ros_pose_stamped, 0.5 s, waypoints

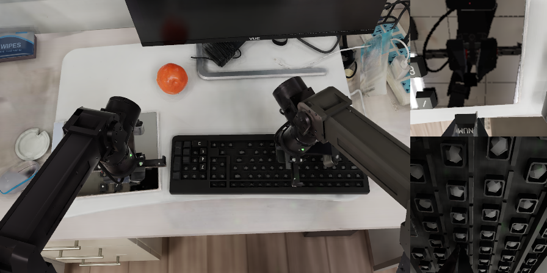R 317 -91 25, 0 24 -97, -100 2 0, 0. L 266 230 53, -4 0 -100, 5 -100 0, 15. Camera 5 7 867, 40 7 -91, 0 -100 -8
right_pose: {position: {x: 0.3168, y: -0.0908, z: 0.0247}, orientation: {x: -0.695, y: 0.709, z: 0.087, w: 0.086}}
right_gripper: {position: 0.0000}
left_pose: {position: {x: 0.2660, y: 0.2296, z: 0.0529}, orientation: {x: -0.999, y: -0.025, z: 0.022, w: 0.001}}
left_gripper: {position: 0.0154}

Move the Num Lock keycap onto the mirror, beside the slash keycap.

right_pose: {position: {x: 0.3148, y: -0.0868, z: 0.0167}, orientation: {x: -0.696, y: 0.706, z: 0.097, w: 0.084}}
left_pose: {position: {x: 0.2660, y: 0.2416, z: 0.0249}, orientation: {x: -1.000, y: -0.026, z: 0.013, w: 0.005}}
left_gripper: {position: 0.0000}
